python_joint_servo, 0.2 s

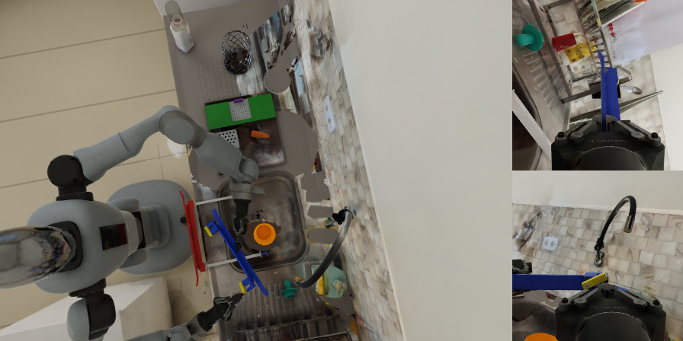R joints 77 -49 -131 117 32 20 -19, 448 -290 188, 88 43 21, 38 -89 25, 0. L joints 161 69 -76 -65 -137 25 72, 455 -142 141, -26 -96 6, -30 14 94, 7. Camera 537 16 1456, 3 9 -100, 98 -19 1
right.servo_j([1.345, -0.862, -2.294, 2.050, 0.565, 0.356, -0.336])
right.gripper.move(0.000)
left.servo_j([2.806, 1.211, -1.333, -1.138, -2.394, 0.444, 1.250])
left.gripper.move(0.007)

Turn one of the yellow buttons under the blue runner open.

right.servo_j([1.326, -0.865, -2.282, 2.090, 0.565, 0.346, -0.327])
left.gripper.move(0.000)
